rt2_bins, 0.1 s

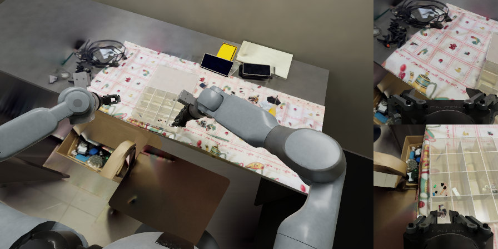R 522 196 48, 1 51 -86, 100 -1 0, 24. L 473 482 143, 50 29 -82, 50 -87 0, 101. Camera 137 -9 879, 42 16 -89, 35 -94 0

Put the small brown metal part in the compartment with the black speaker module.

0 127 127 138 128 128 128 187 128 128 128 128 128 128 0
